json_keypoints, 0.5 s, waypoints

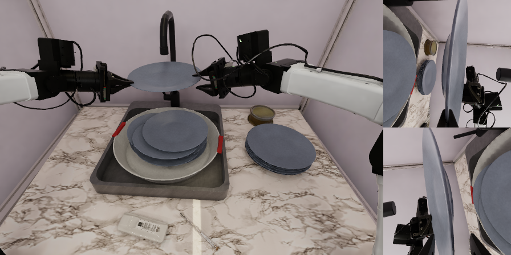R 467 -22 295, 47 81 -35, -18 -30 -94, 37. L 458 189 289, 48 -84 -26, 15 -21 97, 3. Camera -79 1 563, 77 -1 -64, 0 -100 2
{"right": {"points": [410.3, -119.1, 337.1, 472.0, -13.3, 321.8, 461.8, -30.5, 268.4]}, "left": {"points": [401.0, 289.9, 320.0, 459.7, 186.5, 300.4, 456.3, 191.3, 278.4]}}

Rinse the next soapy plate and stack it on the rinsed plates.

{"right": {"points": [411.3, -115.8, 337.3, 472.9, -9.8, 322.9, 462.7, -27.2, 268.4]}, "left": {"points": [401.0, 289.9, 320.0, 459.5, 186.8, 299.1, 456.5, 191.0, 279.8]}}
